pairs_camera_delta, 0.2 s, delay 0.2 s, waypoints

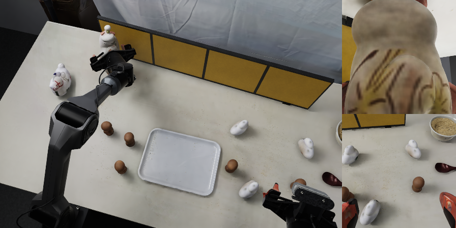R 317 207 741, 30 -34 89, 93 33 -18, 99. L -229 -226 1085, -38 -48 79, -90 39 -20, 99. Camera 985, 0 -43 -90

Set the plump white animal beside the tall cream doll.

R: position x=+0 y=+0 z=+0 rotation rx=-0.4 ry=+0.2 rz=-0.1 grip=+1 | L: position x=+23 y=+29 z=-76 rotation rx=-0.4 ry=+0.2 rz=+0.4 grip=+1
